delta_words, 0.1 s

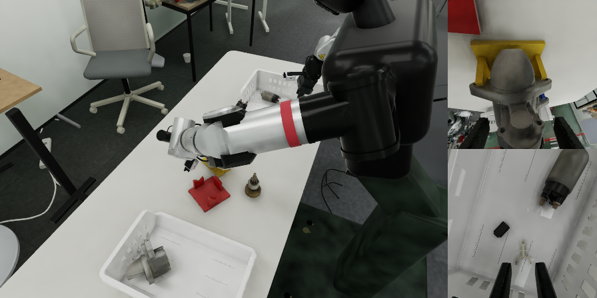R 365 807 1113, -25 97 2, 9 0 100, 25. L -48 783 743, 33 75 57, -75 -16 64, 72. Camera 913, 0 73 68, 100 0 0

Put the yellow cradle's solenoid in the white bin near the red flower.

R up 4 tipaway 0 open 1 L right 1 down 1 away 1 tipaway 0 close 1
